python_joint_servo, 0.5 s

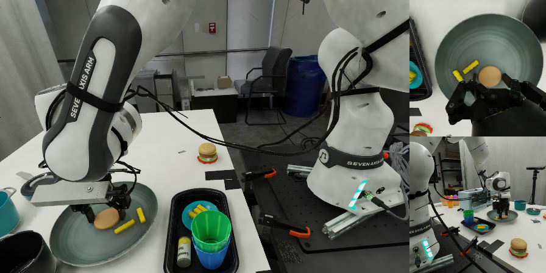R joints 14 40 -13 -111 17 150 80, 609 0 17, 0 0 -100, 100 -2 0, 77. Camera 365 380 449, -5 -88 -48, -100 8 -4
arm.servo_j([0.239, 0.694, -0.231, -1.945, 0.305, 2.615, 1.399])
arm.gripper.move(0.077)

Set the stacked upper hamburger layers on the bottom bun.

arm.servo_j([0.241, 0.681, -0.233, -1.954, 0.302, 2.613, 1.399])
arm.gripper.move(0.076)
